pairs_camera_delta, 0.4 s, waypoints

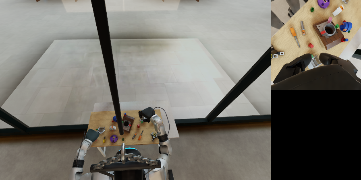R 52 213 908, -44 61 66, -66 -71 22, 17, tips -25 67 124, -25 90 121, -58 39 54. L -317 371 931, -22 52 82, 59 -60 54, 13, tips 12 71 123, 11 86 122, 46 35 50. Camera 1056, 1 -66 -75

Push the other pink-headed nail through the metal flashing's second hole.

R: position x=-71 y=+14 z=-57 rotation rx=+10.3 ry=-16.7 rz=-11.8 grip=+13 thumb thumb_x=+0 thumb_y=-3 thumb_z=+1 index index_x=-1 index_y=+2 index_z=+1 | L: position x=+96 y=-57 z=-50 rotation rx=+1.5 ry=+17.2 rz=-20.2 grip=-13
